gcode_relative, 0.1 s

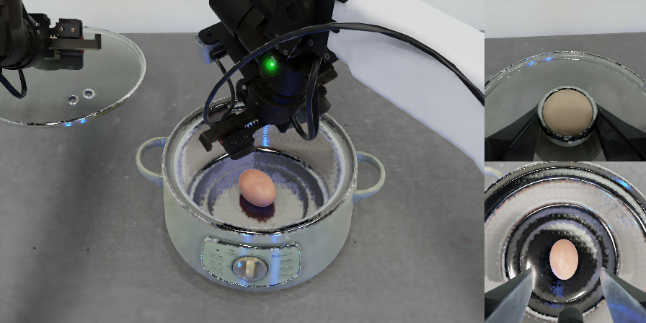R 415 1 173, 35 14 -93, 53 -85 8, 57. L 575 273 194, 80 -3 -59, -5 -100 -2, 46. Camera -42 32 617, 69 -2 -73, -2 -100 0

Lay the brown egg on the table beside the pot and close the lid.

T1 G91 G1 X3.5 Y-0.4 Z-13.2 A-0.1 B1.5 C0.3 S57.9
T2 G91 G1 X0.0 Y0.0 Z0.0 A0.1 B-0.1 C0.1 S0.0
